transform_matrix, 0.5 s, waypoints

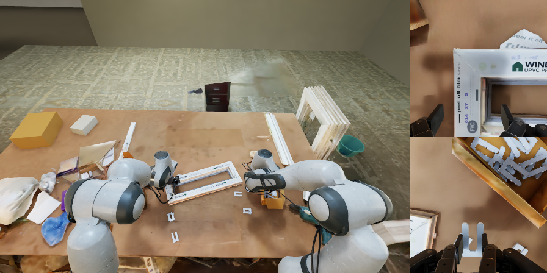R 503 -273 92, 0 1 -100, -87 -49 0, 29. L 526 236 55, -1 0 -100, 31 -95 0, 80. Camera -49 50 1151, 69 -4 -73, -3 -100 2
right matrix: 0.494 -0.869 -0.003 0.503 -0.869 -0.494 0.007 -0.273 -0.008 -0.001 -1.000 0.092; gripper: 0.029
left matrix: 0.950 0.313 -0.006 0.526 0.313 -0.950 -0.005 0.236 -0.007 0.003 -1.000 0.055; gripper: 0.080

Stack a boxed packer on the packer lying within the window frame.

right matrix: 0.660 -0.752 -0.004 0.505 -0.752 -0.660 0.003 -0.230 -0.005 0.001 -1.000 0.056; gripper: 0.000
left matrix: 0.946 0.324 -0.005 0.526 0.324 -0.946 -0.006 0.236 -0.006 0.004 -1.000 0.054
